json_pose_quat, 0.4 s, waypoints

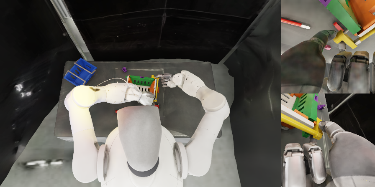R 545 -126 91, 15 97 -17, 4 17 98, 16, tips -45 -81 196, -43 -105 196, -25 -77 96, -5 -80 91, 13 -87 82. L 359 -66 87, 23 -24 -94, -20 -96 19, 15, tips -42 83 193, -42 107 193, -25 77 98, -4 79 93, 14 85 83. Camera 47 2 1210, 32 -1 -95, -3 -100 0
{"right": {"position": [0.545, -0.126, 0.091], "rotation": [0.046, 0.063, 0.763, 0.641], "gripper": 0.016, "thumb": [-0.045, -0.081, 0.196], "index": [-0.043, -0.105, 0.196], "middle": [-0.025, -0.077, 0.096], "ring": [-0.005, -0.080, 0.091], "little": [0.013, -0.087, 0.082]}, "left": {"position": [0.359, -0.066, 0.087], "rotation": [0.110, 0.982, -0.089, 0.125], "gripper": 0.015, "thumb": [-0.042, 0.083, 0.193], "index": [-0.042, 0.107, 0.193], "middle": [-0.025, 0.077, 0.098], "ring": [-0.004, 0.079, 0.093], "little": [0.014, 0.085, 0.083]}}

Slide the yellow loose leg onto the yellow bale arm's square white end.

{"right": {"position": [0.544, -0.126, 0.091], "rotation": [0.046, 0.062, 0.764, 0.641], "gripper": 0.000}, "left": {"position": [0.364, -0.068, 0.087], "rotation": [0.109, 0.982, -0.088, 0.124], "gripper": 0.000}}
